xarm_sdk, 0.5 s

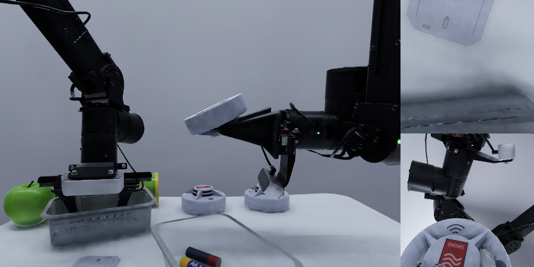R 344 -58 176, 9 100 3, -99 9 -13, 42. L 354 149 19, -20 -4 -98, -31 95 2, 49. Camera -46 -30 183, 100 3 -4, 3 -100 -2
right.set_servo_cartesian([344.4, -57.8, 175.6, -76.6, 82.2, 8.1])
right.set_gripper_position(403)
left.set_servo_cartesian([353.7, 149.5, 18.8, 178.6, -11.8, -161.3])
left.set_gripper_position(472)

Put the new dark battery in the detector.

right.set_gripper_position(0)
left.set_servo_cartesian([350.5, 160.3, 20.8, 178.6, -11.8, -161.3])
left.set_gripper_position(67)
